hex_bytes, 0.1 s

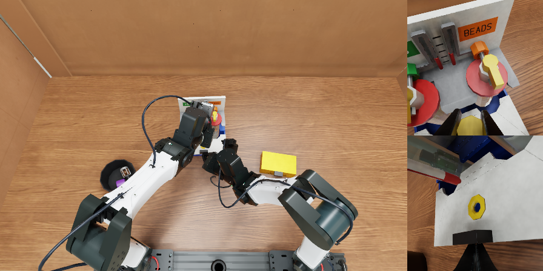R 1 849 357, -54 54 65, 67 74 -5, 3. L -6 732 419, 27 64 72, 94 0 -35, 17. Camera 923, -1 89 46, 100 1 0

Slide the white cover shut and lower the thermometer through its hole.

81A7FC817800800800F9C7FC7FC802800800800F52
